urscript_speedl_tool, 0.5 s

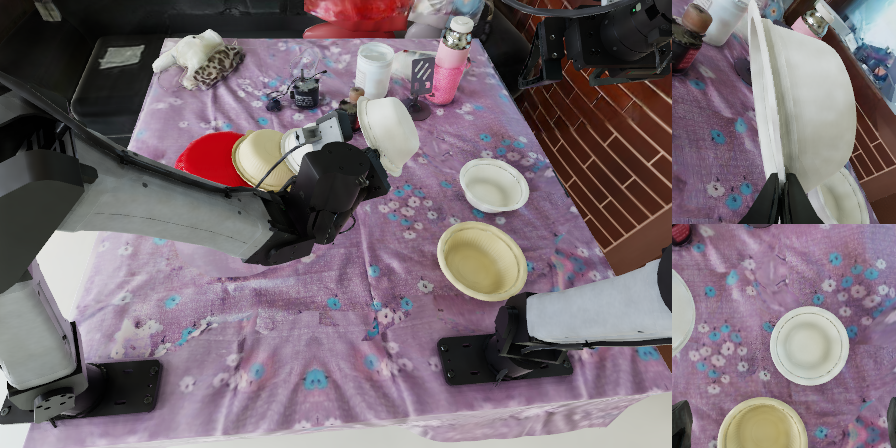R 305 253 406, -6 87 48, 99 0 11, 98. L 77 403 401, 45 21 87, 71 -68 -20, 4. Camera 561, 4 83 55, 100 -5 0

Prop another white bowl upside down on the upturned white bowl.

speedl(in_tool([0.000, 0.000, 0.000, 0.00, 0.00, 0.00]), a=5) # right
rq_move(0) # right
speedl(in_tool([0.003, -0.051, 0.066, -0.02, 0.12, -0.46]), a=5) # left
rq_move(255) # left
